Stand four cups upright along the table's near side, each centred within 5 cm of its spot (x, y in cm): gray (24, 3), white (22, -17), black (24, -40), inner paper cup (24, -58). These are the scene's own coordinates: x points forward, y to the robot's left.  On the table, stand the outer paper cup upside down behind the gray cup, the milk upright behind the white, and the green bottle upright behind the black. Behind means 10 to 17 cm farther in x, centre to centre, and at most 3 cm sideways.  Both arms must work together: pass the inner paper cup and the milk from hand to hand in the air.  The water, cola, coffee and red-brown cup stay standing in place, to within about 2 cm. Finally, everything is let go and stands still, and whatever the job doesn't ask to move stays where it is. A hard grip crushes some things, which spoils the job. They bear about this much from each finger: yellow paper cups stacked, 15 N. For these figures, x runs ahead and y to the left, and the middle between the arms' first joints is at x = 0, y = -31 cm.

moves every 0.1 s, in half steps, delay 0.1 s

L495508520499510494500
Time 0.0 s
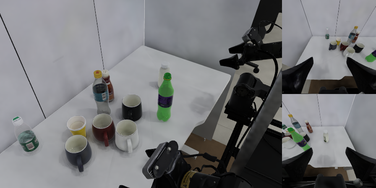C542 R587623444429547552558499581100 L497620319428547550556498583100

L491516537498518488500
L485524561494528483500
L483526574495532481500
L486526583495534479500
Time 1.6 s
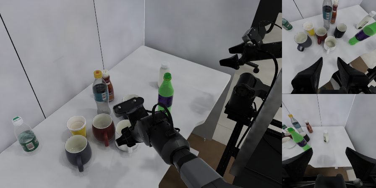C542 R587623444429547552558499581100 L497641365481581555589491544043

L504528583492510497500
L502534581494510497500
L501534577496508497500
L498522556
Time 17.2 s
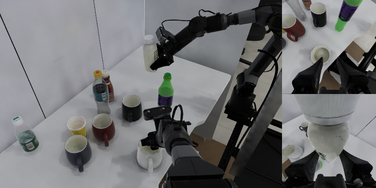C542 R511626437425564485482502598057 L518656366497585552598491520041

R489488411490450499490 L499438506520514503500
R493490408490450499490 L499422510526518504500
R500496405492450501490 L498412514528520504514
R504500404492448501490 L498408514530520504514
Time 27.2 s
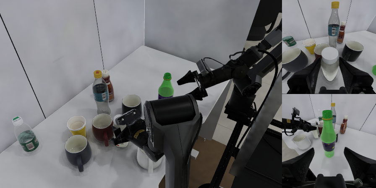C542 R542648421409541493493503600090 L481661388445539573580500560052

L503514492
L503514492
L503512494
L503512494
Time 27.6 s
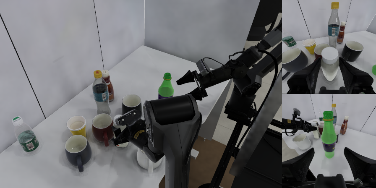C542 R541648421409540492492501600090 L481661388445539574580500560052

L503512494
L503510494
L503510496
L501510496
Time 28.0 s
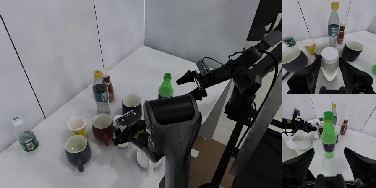C542 R541648421409540492492501600090 L481661388445539574580500560052

L503508496
L501508496
L501508496
L502506498
L500504498
hold
L500502500500500500530
L500502498500500500530
R486508498 L507484493502500502518
R474514496 L509450495509500507500
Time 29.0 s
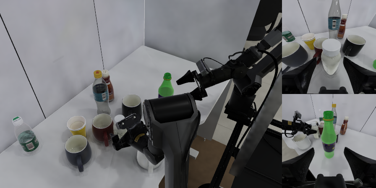C542 R541649421409541492492501600090 L482666385447545571580500560081

R454518495 L517438480509498507500
R440516493 L527434469507500507500
R432512492499502506500 L527440468505500507500
R432512494499502508500 L525448469505500505500
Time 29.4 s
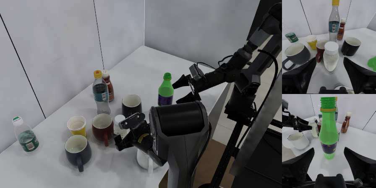C542 R534655421411544492492501600090 L486659380446544571580500560081

R442508496499502508500 L514462484505500505500
R452504497501500506500 L507470495507500505500
R468498497499500504464 L499474504507500505500
R482494497499500504464 L499474508507502507500
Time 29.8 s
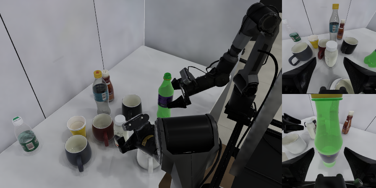C542 R526657420410543493493501600076 L488657377446545571579500561081

R490492499499500504478 L499474508507502507500
R492492497499500504493 L499474508507502507500
R492492497499500504493 L499478508507500505500
R494492497500500502493 L499482506505500505500
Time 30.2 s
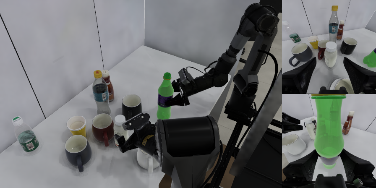C542 R526657420410542493493501600062 L488656378446544572580500560081

R494474499 L497486506506500503500
R494460499 L497490504
R496458499 L497494504
R494452499501500508490 L498496502
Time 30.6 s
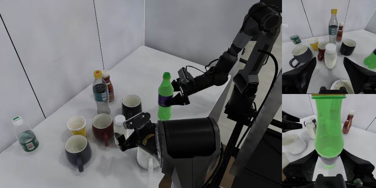C542 R526656420411546493493501600062 L488654378445542572580501560081

R490448501501500510490
R490448501501500510490
R490450499501500510490
R490452499501500510490
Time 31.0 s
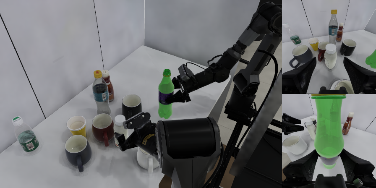C542 R526653420412546493492501600062 L488654378445542572580501560081

R490454501499500510490
R490454499498500512490
R492456499498502512490
R492460497500500512490
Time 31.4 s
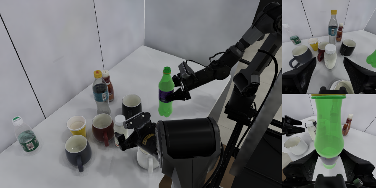C542 R526650420412546493493501600062 L488654378445542573580500560081

R490464499501500510490
R490468499501500510490
R490468499498500512490
R490468499498500512490
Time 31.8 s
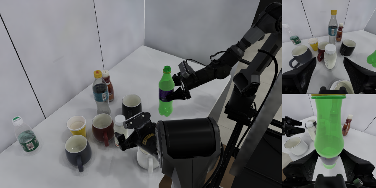C542 R526650420412547493493501600062 L488654378445542573580500560081

R490468499498500512490
R490472499499500510490
R494480499499500508490
R496488499
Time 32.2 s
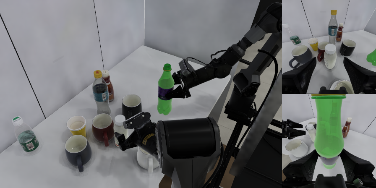C542 R525647420410543493493501600062 L488654378445542573580500560081

R498494500
hold
hold
hold
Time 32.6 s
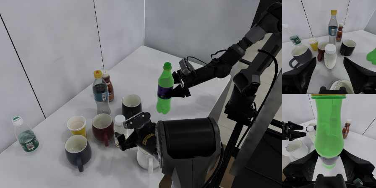C542 R525646420410542493493501600062 L488654378445542573580500560081

R488494516502504502490 L487492490499500494500
R475490531502510502490 L475486480497500490500
R461484549502514502490 L462482470493500481500
R451488560502518502490 L455482465487502476500
R448496567502520498490 L448486466480500473487
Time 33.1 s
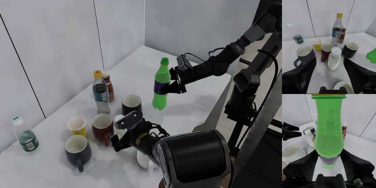C542 R519641426408538499499500600062 L481649374447546571578493562081

R448504567501520496490 L446490470476498470487
R448510567501520496490 L443500478471496465480
R450518568499520494490 L440504483469496465486
R452532566499518494490 L437512489469496463480
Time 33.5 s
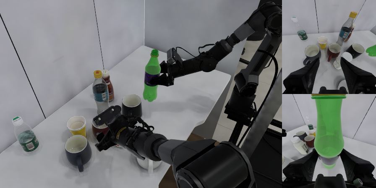C542 R510640436408537509510500600062 L470645371453561563574488566056

R454542564499516494490 L438524493469494461486
R467562550499512496490 L441538500469496463494
R477572533499508496490 L449544503471496465500
R490558517 L467538501477498475500
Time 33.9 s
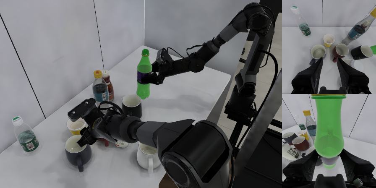C542 R504648444409539515517501599062 L458648371463577552569486571042

R497544510 L479540505482498481500
R501536506 L487542508486500486500
R503534505 L486542510488500488500
R505536505 L491538509490500488500
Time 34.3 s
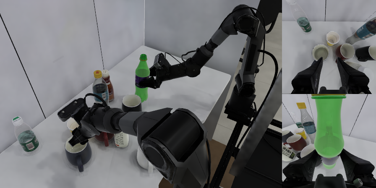C542 R502653445409538516517500598062 L453653373468583545567486573042

R508530503 L495534507493500491500
R510524503 L499530506495500493500
R510520503 L501528506495500493500
R510518503 L499526508
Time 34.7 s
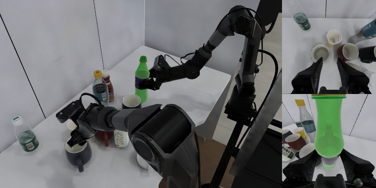C542 R502654445409538516517500598062 L452657374470585543566486574042

R508518503 L499524510
R508518503 L499522508
R508516503 L501516506
R506510503 L501512504
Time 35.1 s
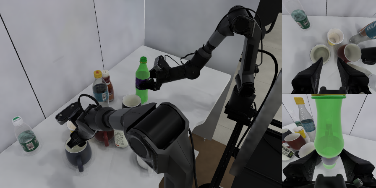C542 R503656445410540516518500598062 L451659374470586542566486574042

R502506500 L503510505
L503508505
L503508505
L503508505
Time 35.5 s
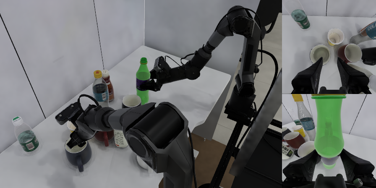C542 R503656446410540516518500598062 L451659374470586542566486574042

L504508503
L504504503
L504502503
hold
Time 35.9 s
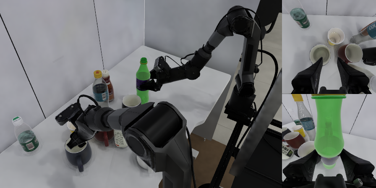C542 R503656446410540516518500598062 L451660375471586542566486574042

hold
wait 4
R500498500500500500530
R500498500500500500530
R514492498500500500520 L497516508
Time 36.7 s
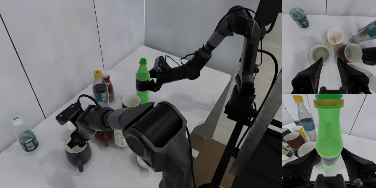C542 R502655446409538516518500598088 L451660375471586542566486574042

R529488496 L492532515
R548478493 L486548524
R560476489497500492500 L479556531
R562486489497500490500 L480548529
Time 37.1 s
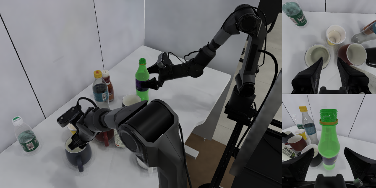C542 R507648445408535516518500598091 L450668378472587541566486574042

R560494489497500490500 L480538523
R542506492497500490500 L486520514503500505460
R527516494497500490500 L491506509503500505460
R517520496497500490500 L495498503502500502473
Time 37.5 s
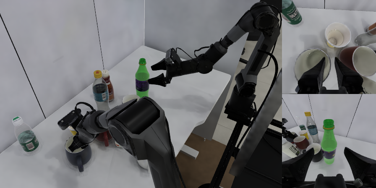C542 R513645444408535516518500598091 L448673381472586542566486574013

R514522498497500490500 L498500500502500502488
R512522498497502490500 L498500500500500502488
R512522498497500490500 L498500500500500502488
R510518497499500492500 L498482500
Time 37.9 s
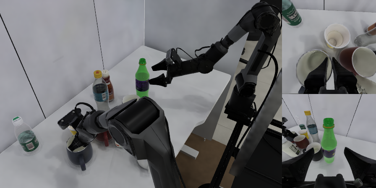C542 R513646444409538517518501598091 L448673381472586542566486574013

R508510499 L498466500
R502504498 L498464500
L498456500
L495448503
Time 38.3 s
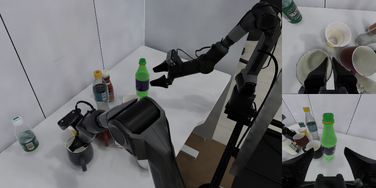C542 R514647444410540516518501598091 L449672380474588540565486575013

L491444507505500507490
L489444508507500507490
L489446508505500507490
L491448509505502507490
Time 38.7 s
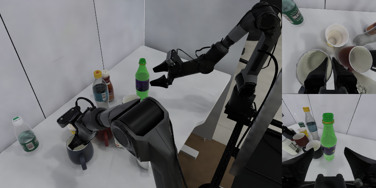C542 R514647444410540516518501598091 L449669380474588540565485575013

L491448507505502507490
L491452507505502507490
L491458507505502507490
L489462506505500507490
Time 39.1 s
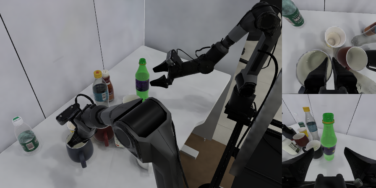C542 R514647444410540516518501598091 L450666380474588540565485574013

L489464506505500507490
L489466506505500509490
L489466506505500509490
L491472505505500507490
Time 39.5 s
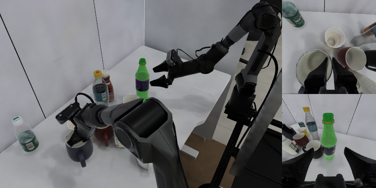C542 R514647444410540516518501598091 L449664380473587541565486574013

L493482505
L498492502
hold
hold
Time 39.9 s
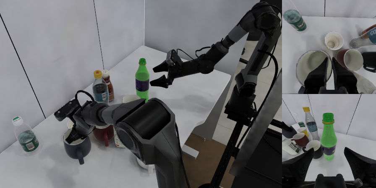C542 R514647444410540516518501598091 L448662381471586542565486574012

hold
hold
R512492516508500501500 L510496485
R526484530516498502500 L521494469500496500490
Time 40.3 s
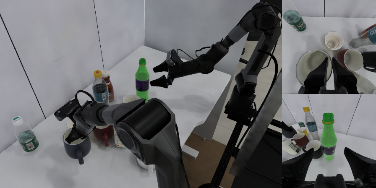C542 R515647444410540517518500598091 L448661380471586542566486574012

R536476548526498500500 L533494450500492498490
R542472559535496497500 L541496437500488498490
R527474567538496489500 L544496432500488498490
R514478573537498483500 L541496429500486498490
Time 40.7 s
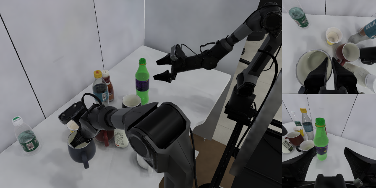C542 R520643453410537522518485597091 L456659372470586542563485576012

R491480574531500478500 L539496429498488498490
R477478575527502480500 L539498429498488498490
R463480571521504479500 L541500429498488498490
R457490571515506478500 L545506426498488498490
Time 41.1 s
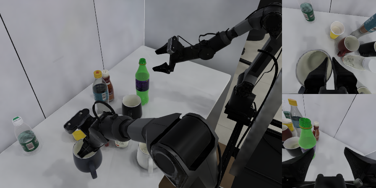C542 R516638465414541529516468593091 L462656362467585541559485579012

R450496566511506477490 L549512426497488495490
R446496563509508477490 L549516424495488495490
R441498556505506477485 L549524426495488495490
R436498549503506476490 L549528428495488495490
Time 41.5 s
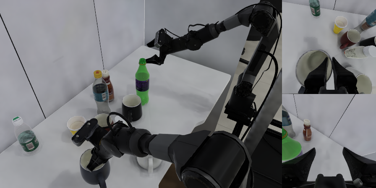C542 R507636476420549535515460590076 L470655351465585539555485582012

R432498537497506475485 L546542432495488495490
R429498528497504475489 L544554436495490495490
R428494512496500473485 L531570454495492495490
R427492500492498471490 L518578470496494497490
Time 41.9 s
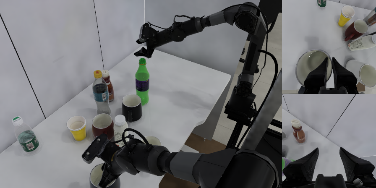C542 R494634482428558537512458590057 L477662341464587535551486585012

R435486476490492470485 L506570485
R445484458488486470489 L501562490
R458484439488480472494 L499542494
R470484429486476474500 L499526492
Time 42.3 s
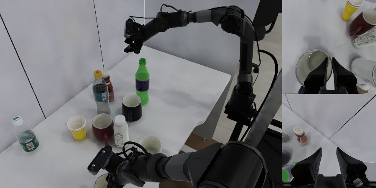C542 R483630476435570529500462592042 L478670340463586536551487585012

R481488420485474476500 L501518492
R488490417485472476500 L505516491497496495490
R496498415487472476500 L505518491497496495490
R502504413487474476500 L506518489497496495490
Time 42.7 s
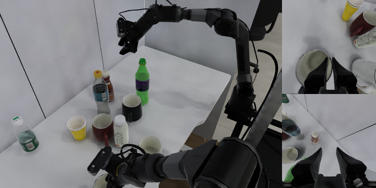C542 R480626463441579514482470594042 L477670340463586536550486585012

R510518415488476474500 L505514491
R516526417488480474500 L503508494
R521540424488486472500 L500504498
R522550430490492470500
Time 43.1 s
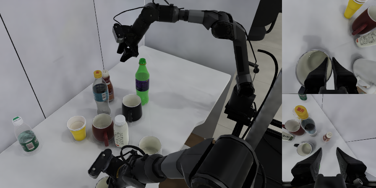C542 R482629449451587502467479592042 L478672339464587534549486586012

R525560439492498469500
R528566445494502469500
R533572456498506469500
R535574469502510470500
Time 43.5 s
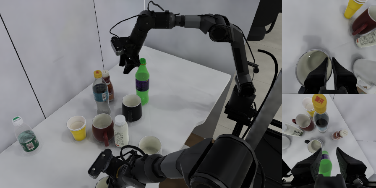C542 R485637439464593497462488592042 L478672339464587534549486586012

R527558484503508476500
R524554489505508480500
R521550493505508482500
R521550495506508485500
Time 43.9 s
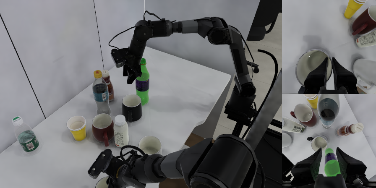C542 R489646435474597499464491593042 L478672339464587534549486586012

R517544494506506487500
R510538499503504490500
R501532504503504494500
R499528506
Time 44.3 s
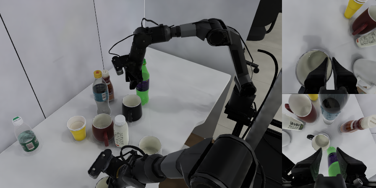C542 R490651433479598501465492593042 L478672339464587534549486586012

R499528508
R499526508
R499528506
R499524506
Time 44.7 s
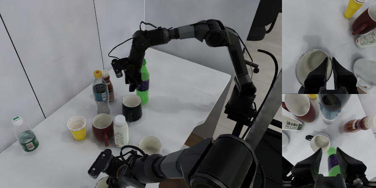C542 R490654433480598501465492594042 L478672339464587534549486586012

R501518506
R501512506
R503510507
R503510507
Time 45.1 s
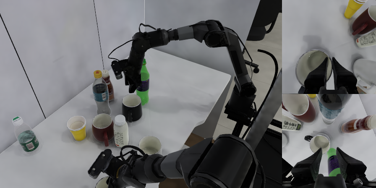C542 R490655433480598501466492594042 L478672339464587534549486586012

R503508507
R501506506
R501504504
hold
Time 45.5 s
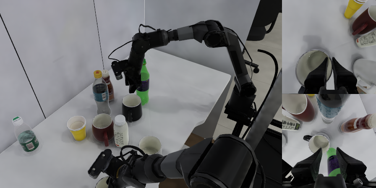C542 R490656434480598502466491594042 L478672339464587534549486586012

hold
hold
hold
L502500500500500500531
L502500500500500500531
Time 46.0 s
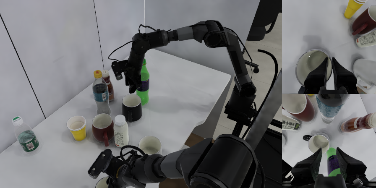C542 R490656434481598502466491594042 L478672339463586534549487586019

R496518499 L506482499500502498522
R490538501 L514464498
R486558502 L524446489
R484572502 L529436480
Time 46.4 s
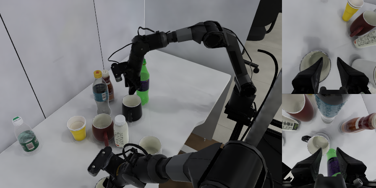C542 R489661434481598502466491594042 L478666339462585536550486585041

R486564502 L530444472497498493500
R486552500 L529452468495498495500
R492528501500500502460 L522474477495498495500
R494510501500500502460 L514490484497498495500
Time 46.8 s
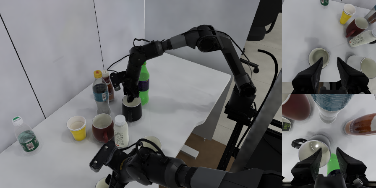C542 R487671434481598502466491594027 L481657336462585536550487585041

R498500502500500502473 L509500491
R498498500500500500493 L507500495
R498498500500500500494 L507502497
R500498500500500500494 L507502497
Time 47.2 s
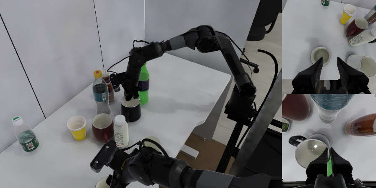C542 R487671434481598502466491594006 L482657335462586535550487586041

R500498500500500500494 L507502497
R500480500 L504500499
R500466500
R500464500
